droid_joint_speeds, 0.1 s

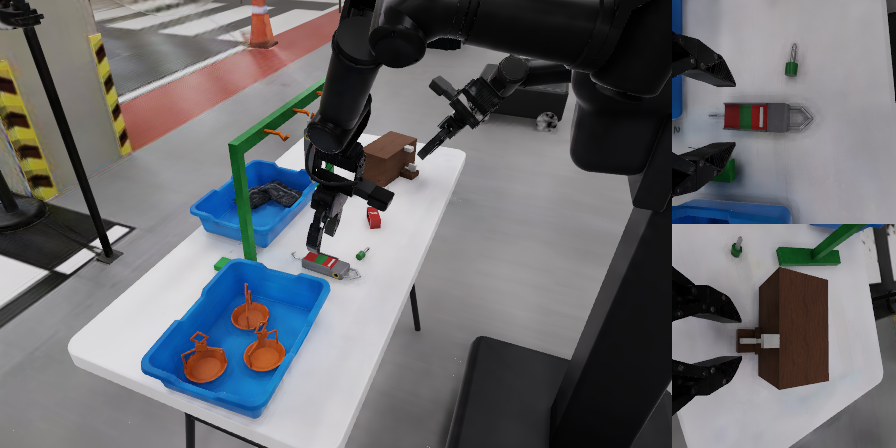R joints 24 -52 -1 -122 -83 36 -48, 373 -361 97, 56 -13 -82, -23 -97 0, 43. L joints -104 16 -151 -83 -17 -15 -24, 487 145 74, 19 -3 -98, 6 100 -2, 68. Camera 114 933 721, 32 -76 -57, -92 -39 0

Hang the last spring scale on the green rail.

[0.00, 0.00, 0.00, 0.00, 0.00, 0.00, 0.00, 0.60, 0.13, 0.13, 0.25, 0.15, -0.19, -0.22, -0.20, 0.34]
